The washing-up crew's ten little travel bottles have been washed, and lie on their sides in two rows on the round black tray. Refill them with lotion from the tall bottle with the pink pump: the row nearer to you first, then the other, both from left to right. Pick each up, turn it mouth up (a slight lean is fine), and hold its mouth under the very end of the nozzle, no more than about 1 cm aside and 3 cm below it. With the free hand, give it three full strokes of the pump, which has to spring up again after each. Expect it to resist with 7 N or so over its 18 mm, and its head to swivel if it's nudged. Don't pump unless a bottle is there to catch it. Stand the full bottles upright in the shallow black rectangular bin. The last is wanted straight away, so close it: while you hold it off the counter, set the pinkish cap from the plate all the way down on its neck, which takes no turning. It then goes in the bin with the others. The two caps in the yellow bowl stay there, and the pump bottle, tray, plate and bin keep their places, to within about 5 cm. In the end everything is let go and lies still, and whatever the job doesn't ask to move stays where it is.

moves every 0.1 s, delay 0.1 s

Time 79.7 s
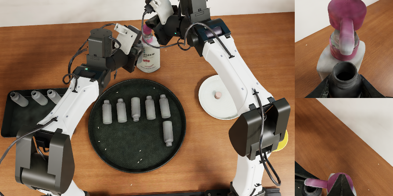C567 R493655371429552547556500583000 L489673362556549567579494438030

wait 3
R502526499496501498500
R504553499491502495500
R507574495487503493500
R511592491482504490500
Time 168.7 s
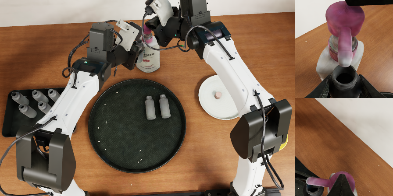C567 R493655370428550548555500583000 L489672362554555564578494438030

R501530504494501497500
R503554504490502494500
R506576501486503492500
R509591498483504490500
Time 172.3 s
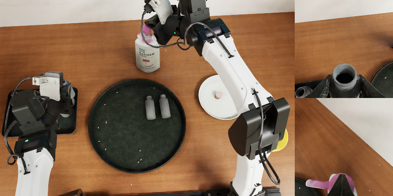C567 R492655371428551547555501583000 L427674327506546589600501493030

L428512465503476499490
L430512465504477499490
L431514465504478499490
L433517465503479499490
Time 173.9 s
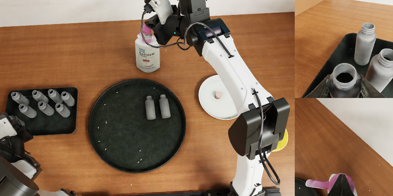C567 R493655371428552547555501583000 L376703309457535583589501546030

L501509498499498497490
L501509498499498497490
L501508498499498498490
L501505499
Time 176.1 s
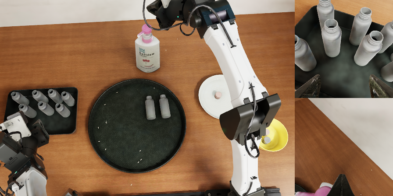C567 R494646378428551547555500583000 L401700304476562575592490538054

R505505503 L559476523484504491500
R503502501 L559479524484502491500
L561486524483501491500
L564491523481500492500
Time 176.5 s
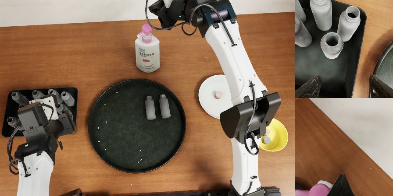C567 R495648379428551547555501584000 L427698311497581558595485526054

L565494524481500494495
L566495526481500495495
L568498526481500496500
L570500526481501498500
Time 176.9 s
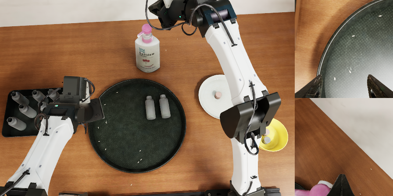C567 R495648379428551546554501584000 L452700316507595532597485522050

L571502525481501500500
L572504525481502501500
L566505524483503502500
L561506522485503502500
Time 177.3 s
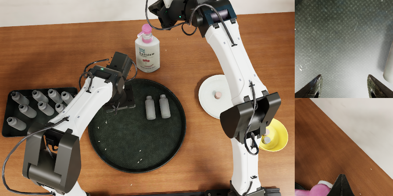C567 R495648379428551546554501584000 L476705323506600504598493517050

L551504519488502502500
L544503517490502501500
L532500513493501500500
L524499510496501500500
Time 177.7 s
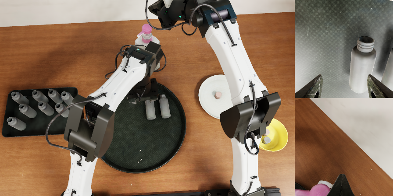C567 R495648379428551546554501584000 L492709328500599487599501513050

L514496506
L508495504
L504494503
L502494502
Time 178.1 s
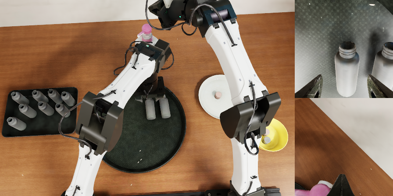C567 R495648379428551546554501584000 L496710329500599484599502511050

L502495502
L502495502
L502496502
L501498501
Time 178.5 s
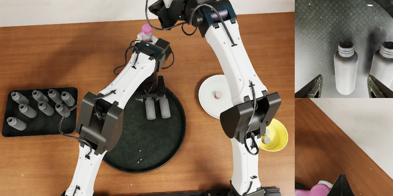C567 R495648379428551546554501584000 L496708330500599485599502512050

hold
hold
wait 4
L499508496
L499515492500501500500
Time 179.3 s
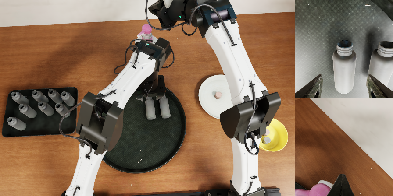C567 R495648379428552546554501584000 L497708330501599484599501512050

L498524492
L499524495499502500500
L500519500
L500519500
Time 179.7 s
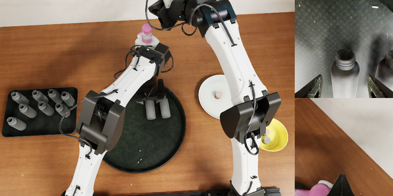C567 R495648379428552546554501584000 L497715329501599485599501512050

L498517497
L497513496
L497508496
L498507496
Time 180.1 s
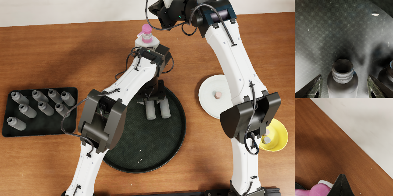C567 R495648379428552546554501584000 L497717330501599484599501512050

L498507496
L498505496
L499503498
hold
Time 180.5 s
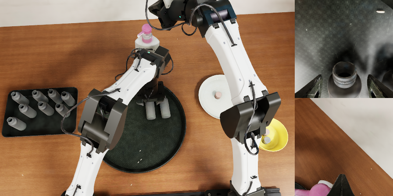C567 R495648379428552546555501584000 L497719329500599483599502511050

hold
hold
L500499500500500500460
L500499500500500500460
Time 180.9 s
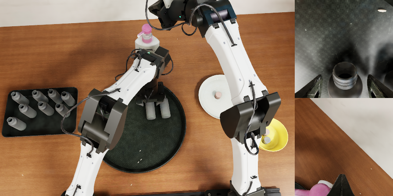C567 R495648379428552546555501584000 L497719329500599483599501510040

L500499500500500500470
L500499500500500500470
L500499500500500500470
hold
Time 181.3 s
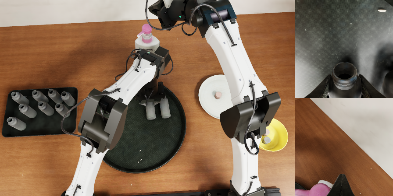C567 R495648379428552546555501584000 L497719329500599483599502510030

hold
L500487497
L501474494
L498455498509503496490
L498437508520507491490
L494431518530512487490
L488436524535515486490
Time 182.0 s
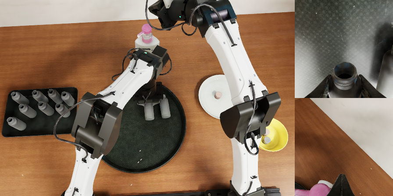C567 R495648379428552546555501584000 L496711328504599490600496506030

L481450524534516489490
L474460523532516491490
L475461522533517492490
L477458521533518491490
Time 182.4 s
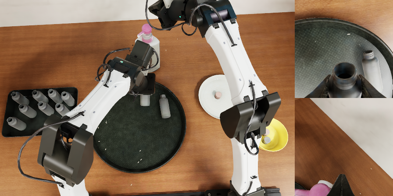C567 R495648379428552546555501584000 L492697337522594528597481487030

L480456519534518490490
L483456519534519490490
L486458517532520490490
L490459518532520490490
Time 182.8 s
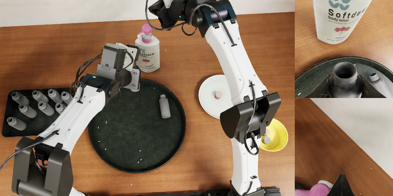C567 R495648379428552546555501584000 L485686347538573557592480465030

R497505494 L499463520530519492490
R493510488 L507466520528518493490
R491513484 L516474521522514496490
R489512480 L519489521515511498490
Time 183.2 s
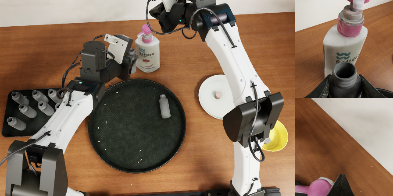C567 R496651377429552547555501583000 L484673356554545571583488445030

R487509481 L517499518508507500490
R487507484 L515491517508504500490
R491502492 L511480513508503499490
R494500496 L509477509507502499490
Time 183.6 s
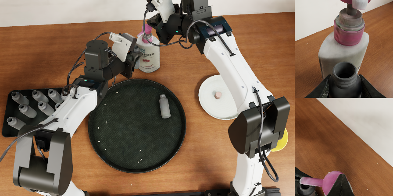C567 R494655372429552547555501583000 L487677361558541570580492440030

R494497498 L506480506506502499490
R494496498 L506482506505502499490
R494496498 L506483506505502499490
R494496498 L506482506505502499490
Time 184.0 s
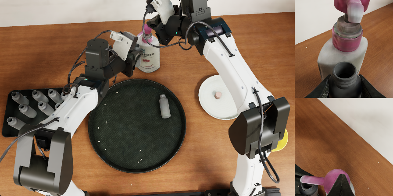C567 R494656372429553547556501583000 L487676362558540571579493439030

R495497498 L505487504504501499490
R497498499 L504492502
L502497500
L500498500
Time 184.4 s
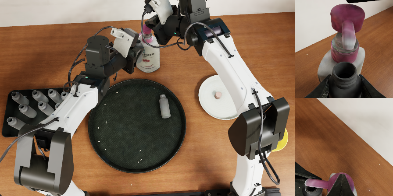C567 R493655371428552547555501583000 L489672363559537572578494438030

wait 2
R502526500496501498500
R504553500492502495500
R507574497487503492500
R510593494481504489500
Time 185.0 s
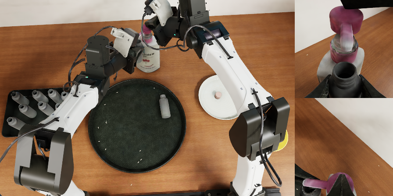C567 R493656371428549549555499583000 L489672363559537572578494438030

R511601493479504488500
R512602493478504488500
R511591494480504489500
R511588494480504489500
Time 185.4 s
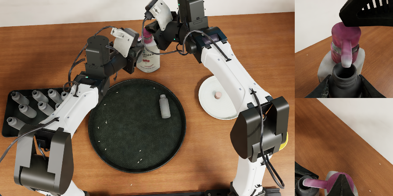C567 R493660371428550548555499583000 L489672363559537572578494438030

R506552497486502493500
R501516501493501497500
R499498501496500498500
R497479503500499501500
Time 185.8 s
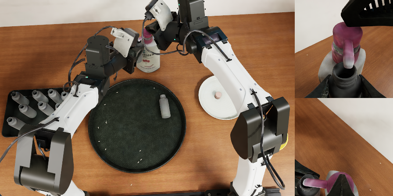C567 R493659370428550548555500583000 L489672363559537572578494438030

R497489502
R498503502
R500530503493501497500
R503555503489502494500
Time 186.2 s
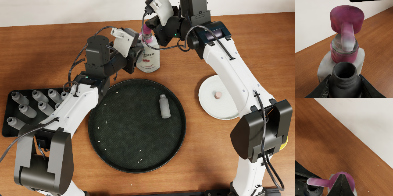C567 R493654370428550548556499583000 L489672363559537572578494438030

R506577500485503492500
R508593499482503490500
R509600494479503489500
R510601494479503488500
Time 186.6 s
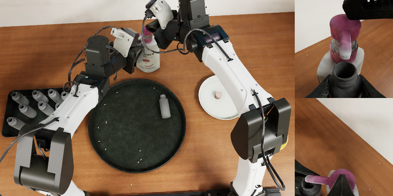C567 R493661370429551548556500583000 L489672363559537572578494438030

R509591496481503489500
R509588496480503489500
R504551499487502493500
R499515503494500498500
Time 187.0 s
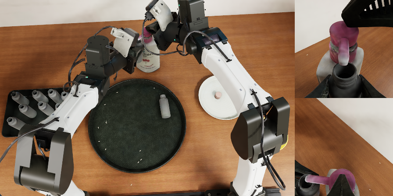C567 R493661371429550549556499583000 L489672363559537572578494438030

R498497502497499499500
R496479504500498501500
R497491503
R497503504
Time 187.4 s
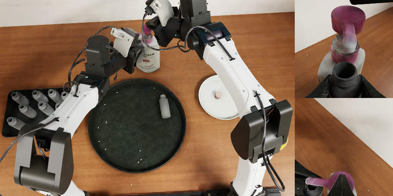C567 R493654370429550549556499583000 L489672363559537572578494438030

R499534504493500497500
R502561503488501494500
R505583501484502492500
R507597500482503490500
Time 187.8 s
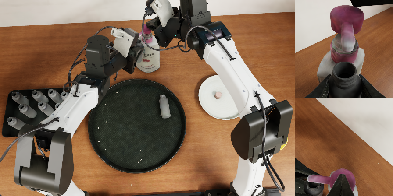C567 R493656370429551548556500583000 L489672363559537572578494438030

R509599496480503489500
R510602494479503489500
R509591496481503489500
R509588495480503489500
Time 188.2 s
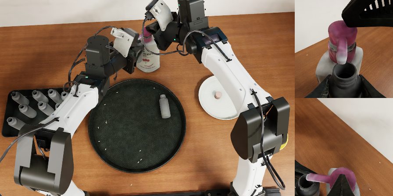C567 R493661371429551549556499583000 L489672363559537572578494438030

R510588494480503489500
R510588494480503489500
R510588495479503489500
R510588495479503489500
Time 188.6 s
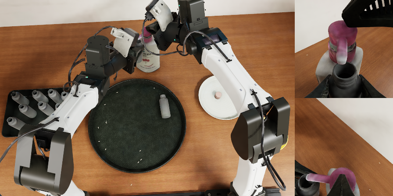C567 R493661371429550549556499583000 L489672363559537572578494438030

R509588495479503489500
R510589495479503489500
R510589495479503489500
R510589495479503489500
R504552499487501493500
R499516503494500498500
R498500503496499499500
R496483504499498501500
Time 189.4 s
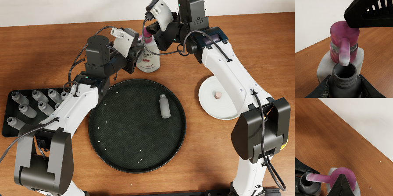C567 R493659370429551548556500583000 L489672363559537572578494438030

R497490503
R496499504498499500500
R496504505 L491500489
R496509504 L481500478
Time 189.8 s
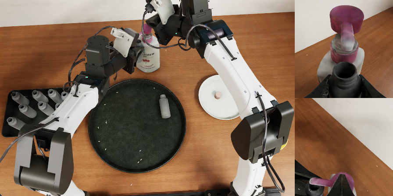C567 R493652370428550549556499583000 L489672363559537572578494438030

R496512504497499499500 L461504464500496500490
R496512504497499499500 L444509459501492501490
R497511504497499499500 L433516457501488501490
R497511505497499500500 L430519457501485502490
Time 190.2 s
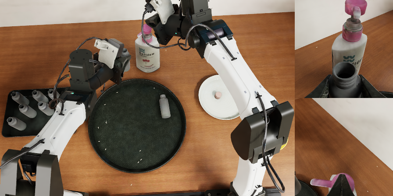C567 R493652370428550549556499583000 L475670352554534577583495444030

R498511505 L428521457500484501490
R498510503 L428521458500484501490
R499505501 L429521459500484501490
L431522458500485501490
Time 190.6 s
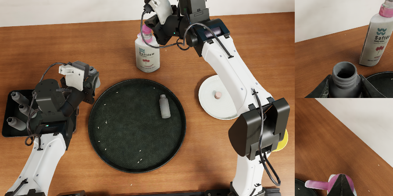C567 R492655371429551548556500583000 L449673338535532588593497464030

R500498500 L432522457500486501490
L433522457500486501490
L435521457501487501490
L437522457501488500490
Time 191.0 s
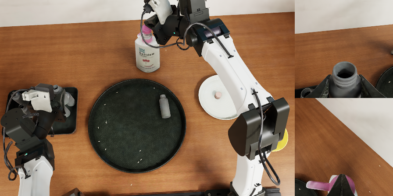C567 R492654371428551547555501584000 L422677324512529595599499488030

L441528460501489500490
L446534464501491499490
L464554477498496497490
L480568488497499496490
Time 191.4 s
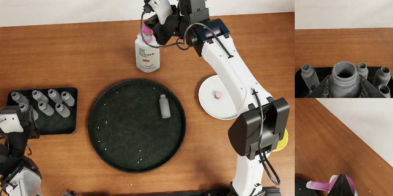C567 R492654371428551547555501584000 L398681311492524597600503508030

L497570498496502494490
L504566501495502493490
L506550503496502493490
L507539504495502494490
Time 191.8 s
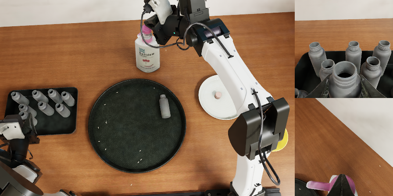C567 R492654371428551547555501584000 L392697311490523597599504510030

L509527502496502494490
L507518501497501496490
L505514499497500496490
L505514499497500496490
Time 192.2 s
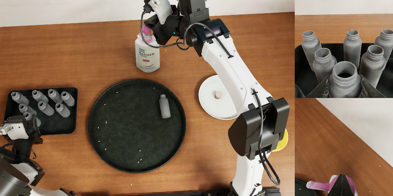C567 R492654371428551547555501584000 L392702312491524597600502508030

L505513499497501496490
L506514499497501495490
L505511499497501496490
L504508499498500497490
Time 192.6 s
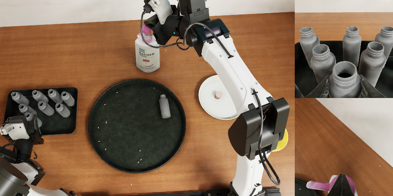C567 R492654371428551547555501584000 L393704312492525596600501508030

L503504499
L502503499
L502502498
L501502499
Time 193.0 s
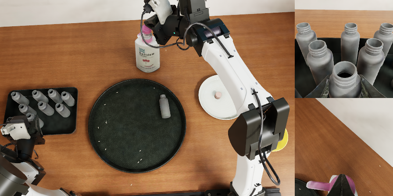C567 R492654371428551547555501584000 L394705312493526596600499508030

hold
hold
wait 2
R507494504 L500500500500500500532
R514488508 L500500500500500500532
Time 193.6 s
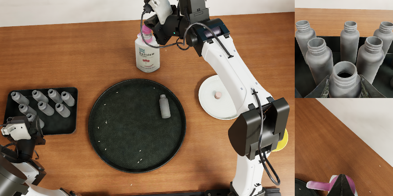C567 R492655371428551547555501584000 L394706312492527596600498508033

R521476515 L500500500500500500524
R529469521
R527468520504498500500 L501489493
R523472516505497500500 L501478487
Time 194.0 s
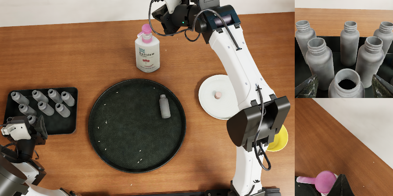C567 R499648376429553547557504582000 L394706312493528596600497508060

R514480511505496500500 L504455479500501502500
R509485508504496500500 L505438474501502505500
R504492504503497500500 L531444488493506501500
R501496503503497501500 L552457505486510497500
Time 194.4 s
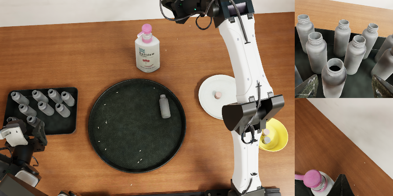C567 R505642380429553547557503582000 L400699304496537593598485510060

R500498500502498500500 L563467517480510494495
R500498500502498500500 L561475521476507493495
R501498500502498500500 L560482521473502492495
R501498501 L559486521472499491500
